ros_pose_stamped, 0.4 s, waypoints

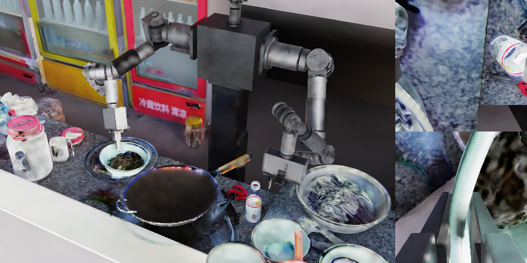R 604 -212 328, 38 31 -87, 42 78 47, 8. L 459 417 257, 2 -2 -100, 1 -100 2, 80. Camera 1718 737 1381, -73 -39 -56, -47 88 0
right_pose: {position: {x: 0.6042, y: -0.2119, z: 0.3283}, orientation: {x: 0.259, y: 0.931, z: 0.210, w: 0.148}}
right_gripper: {position: 0.0083}
left_pose: {position: {x: 0.4593, y: 0.4173, z: 0.2566}, orientation: {x: 1.000, y: 0.004, z: 0.011, w: 0.012}}
left_gripper: {position: 0.0800}

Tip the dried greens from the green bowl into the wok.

right_pose: {position: {x: 0.6266, y: -0.1329, z: 0.3820}, orientation: {x: 0.212, y: 0.943, z: 0.190, w: 0.170}}
right_gripper: {position: 0.0000}
left_pose: {position: {x: 0.4593, y: 0.4173, z: 0.2567}, orientation: {x: 1.000, y: 0.003, z: 0.011, w: 0.012}}
